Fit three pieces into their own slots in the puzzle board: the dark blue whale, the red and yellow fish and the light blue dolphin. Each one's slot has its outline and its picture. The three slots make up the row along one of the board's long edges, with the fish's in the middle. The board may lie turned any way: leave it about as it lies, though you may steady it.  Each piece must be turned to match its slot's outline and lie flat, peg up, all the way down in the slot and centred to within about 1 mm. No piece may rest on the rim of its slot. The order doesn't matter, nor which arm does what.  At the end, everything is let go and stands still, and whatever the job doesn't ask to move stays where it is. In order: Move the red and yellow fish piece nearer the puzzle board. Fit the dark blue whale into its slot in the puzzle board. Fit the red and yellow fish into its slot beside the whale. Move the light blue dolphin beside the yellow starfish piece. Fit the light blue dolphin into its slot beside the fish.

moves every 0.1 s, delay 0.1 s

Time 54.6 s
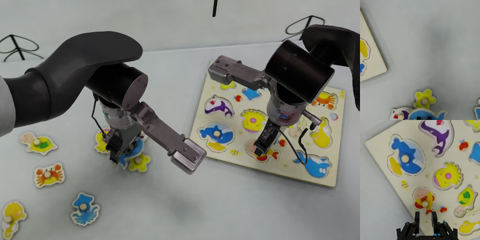C564 R545700337500600500565500576021e592590292 L480702333500600499440499420011e427593292

L525499484501517500490
L531500479500521499490
L529500481500520499490
L526500483500519499490
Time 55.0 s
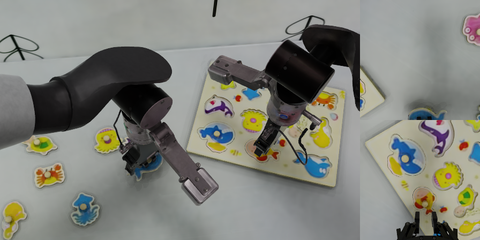C564 R545700337500600500565500576021e592590292 L489701326499600499422499438011e432592293

L526500484500520499490
L523501486500520499490
L522503487500520499490
L519506489501520499490
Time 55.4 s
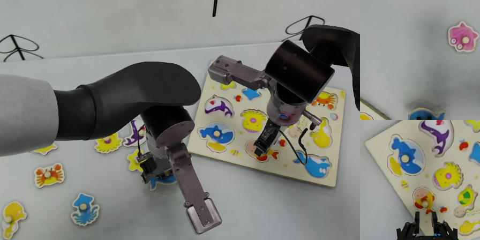C564 R545700337500600500565500576021e592590292 L497702321499600499408499462011e437592294

L516509490500519499490e509509502
L510507492499512499490e503510501
L508507493499511499490
L507508495500514499490
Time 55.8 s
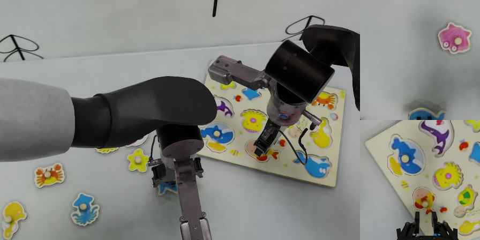C564 R545700337500600500565500576021e592590292 L501704319499600500402499482011e440593295

L508508495500511499490
L506508497499511499490
L505507498499513499490e501510501
L504507498500512499490e499511500
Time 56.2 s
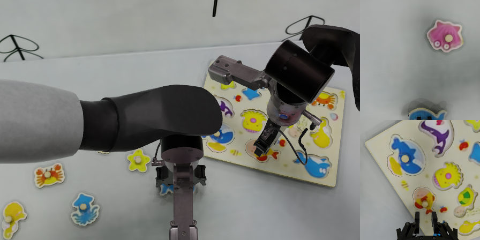C564 R545700337500600500565500576021e592590292 L503707318499600500400499501011e442595295

L504507496499514499490
L504506497499518499490
L504505498499519499490
L503504498499519500490
